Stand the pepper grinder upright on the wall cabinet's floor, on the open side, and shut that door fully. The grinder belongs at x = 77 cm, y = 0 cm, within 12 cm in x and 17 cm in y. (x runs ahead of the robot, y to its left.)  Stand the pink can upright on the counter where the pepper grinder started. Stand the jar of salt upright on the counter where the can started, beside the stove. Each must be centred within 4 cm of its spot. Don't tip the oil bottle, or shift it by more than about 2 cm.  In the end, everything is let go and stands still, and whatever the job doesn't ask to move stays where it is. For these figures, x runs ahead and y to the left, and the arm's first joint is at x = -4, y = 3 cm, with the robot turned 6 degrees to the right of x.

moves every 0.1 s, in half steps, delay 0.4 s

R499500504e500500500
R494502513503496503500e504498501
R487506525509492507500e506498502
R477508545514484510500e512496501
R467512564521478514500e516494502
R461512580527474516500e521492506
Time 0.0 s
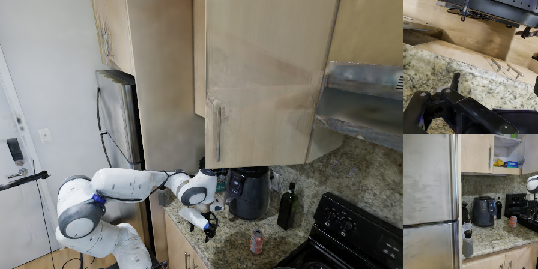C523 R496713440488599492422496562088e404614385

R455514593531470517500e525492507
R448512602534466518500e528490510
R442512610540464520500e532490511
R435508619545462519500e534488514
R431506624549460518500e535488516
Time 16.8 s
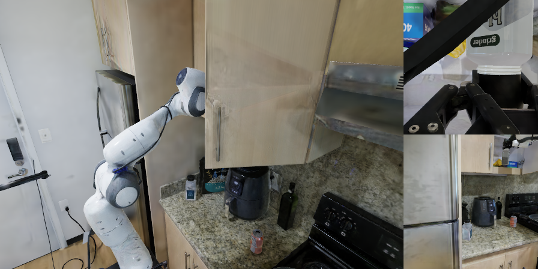C523 R553559500580535548449499586047e428608406

R569486551501494496490
R571486551499494496490
R574486554499494496490
R569500551499494496490
R559512548499494496490
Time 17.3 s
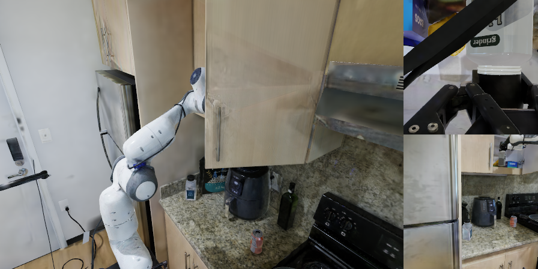C523 R566559507581534548449499586047e440610416

R536514533499494496490
R516510523499494496490
R502510513499494498490
R497514510497494497490
R497516510497494497490
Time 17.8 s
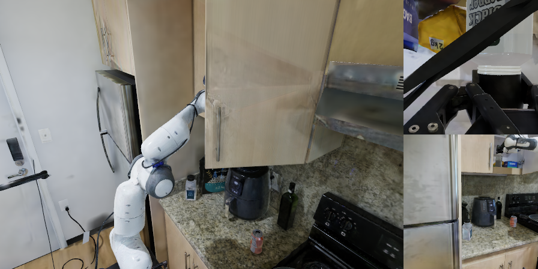C523 R579561514581534548449499586047e453614425

R497518510497494497490
R497520510496494499490
R496522507496494499490
R496522507496494499536
R496522507496494499536
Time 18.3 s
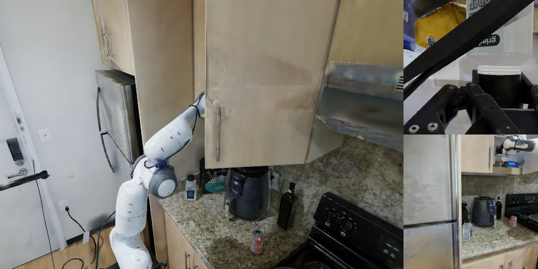C523 R580561516581533549449499586047e454615426

R494522507496494499536
R493516504496494499528
R491508504499496498519
R489506501498496499510
R489504501
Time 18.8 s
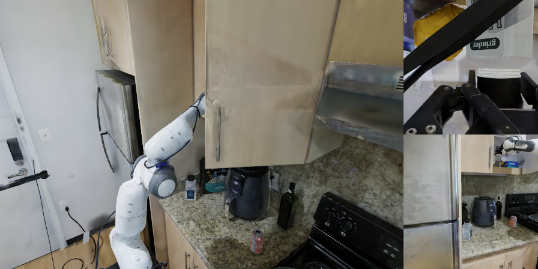C523 R581563516581533549449499586060e454615426

R489502501
R493502502
R497502503
hold
hold
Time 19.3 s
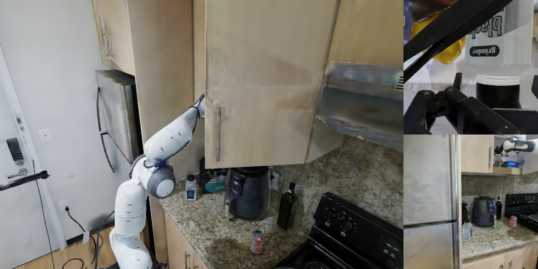C523 R580564516580533550447500585083e453615425

R504498501
R504498501
R479490486
R456482473
R430476459
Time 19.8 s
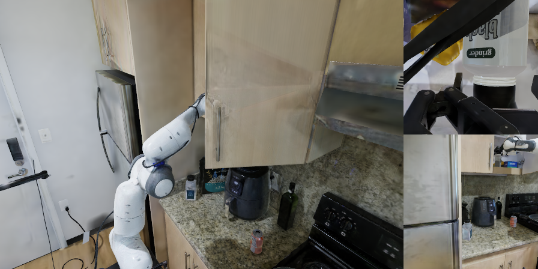C523 R579564516580533550447500585083e452614424

R418476452500504500500
R418482452
R430494459499508502500
R443502467499508504500
R455506475499508504500
R464506481497508503500
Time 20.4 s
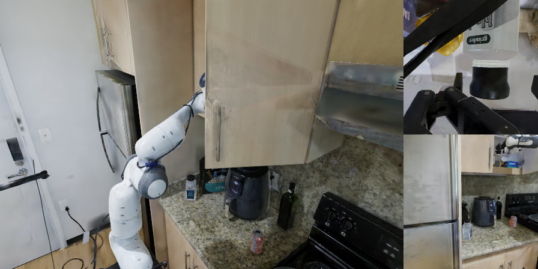C523 R572559512580531551446500584083e446611420

R469506485497508503500
R472504488497508503500
R474504488499508504500
R476502489499508504500
R476502489499508504500
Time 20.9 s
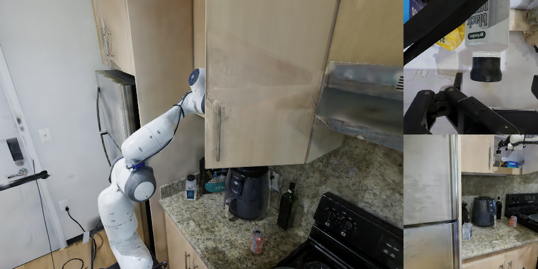C523 R563557507581531550448500585083e438609414

R478502490497508503500
R483504493498506501500
R489504495499506502500
R493506496499506502500
R495504496499506502500
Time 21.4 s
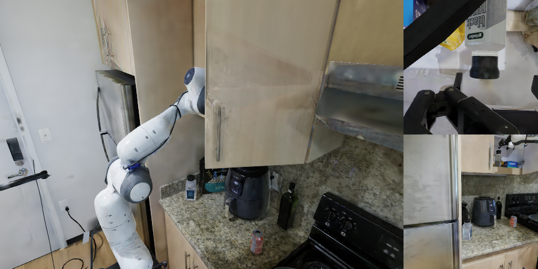C523 R560556505582531548449500586083e435608412

R494502498
R496502499
R497502497
R499500496
R502500494
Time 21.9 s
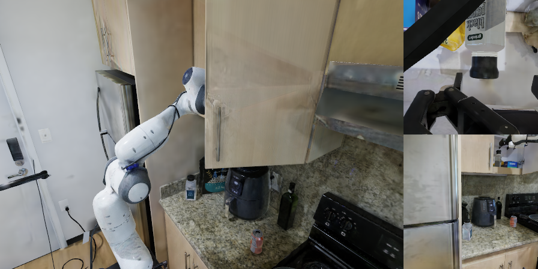C523 R558556505582532547450500587083e434608411

R503500497
hold
hold
hold
hold
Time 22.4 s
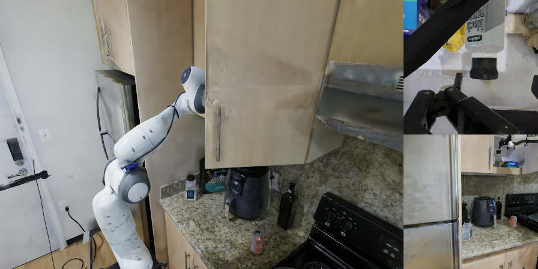C523 R558557505583532546451500587083e433608411

R494498498e497500497
R474494488e481498486
R446488472499496502500e457498467
R407486453e428498444
R370488432501494504500e398502421
R337498414501492504500e373512399
R314514401500490506500e352528383
R300536393500488506500e339546371
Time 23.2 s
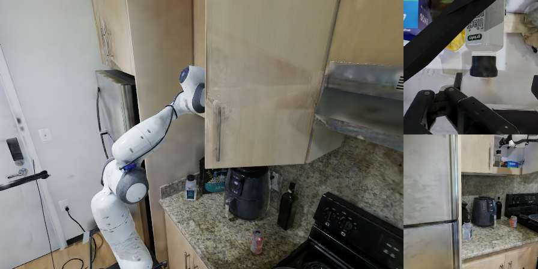C523 R555555503583532546451500587083e430608409

R294560390498488506500e334568366
R297584388496486505500e336590366
R305604390496486505500e344608370
R320618395497488503500e356624378
R341626403497488503500e372634389
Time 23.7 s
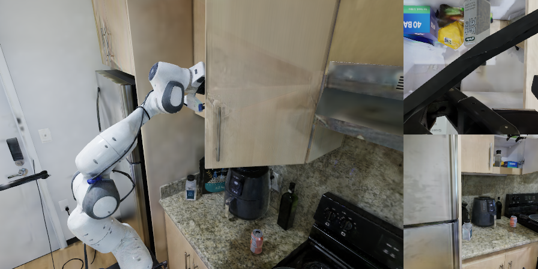C523 R526552488581533548449499586083e410612393

R362628415498488501500e392638403
R385622428498488501500e413632417
R408608443500488500500e432620433
R431586458500490500500e453598447
R456560473500490500500e471570463
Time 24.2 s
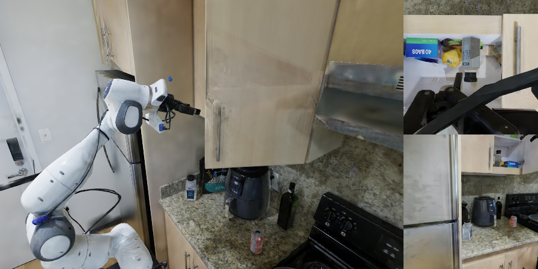C523 R491568469579537550447499585083e384629374

R474534488502490501500e488540476
R487514501502488501500
R494500507502488501500
R495494509502488501500
R495490509502488501500
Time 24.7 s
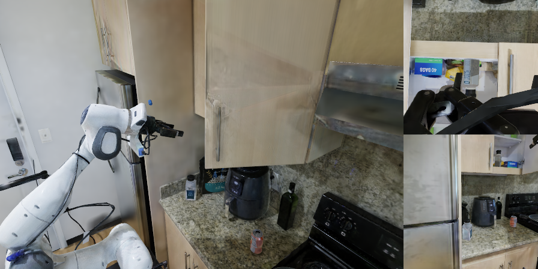C523 R477585458579537549447501585083e371648364

R493490509502488501500
R496488505502490501500
R499488502502492501500
R502488501
R501490502
